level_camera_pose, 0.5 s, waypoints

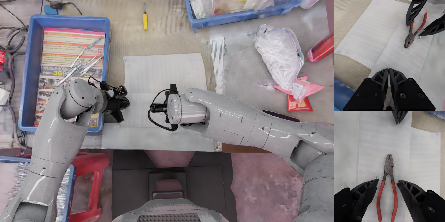R 10 826 190, -21 95 24, -1 -25 97, 49. L -145 825 206, 40 90 20, 45 0 -89, 0. Camera 866, 0 98 21, 100 0 0
R502707297479595524499475597049 L464706301540590520545500411000

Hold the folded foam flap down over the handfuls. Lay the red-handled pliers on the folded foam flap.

R502700296479595523499476597050 L464706301540589520545500411000
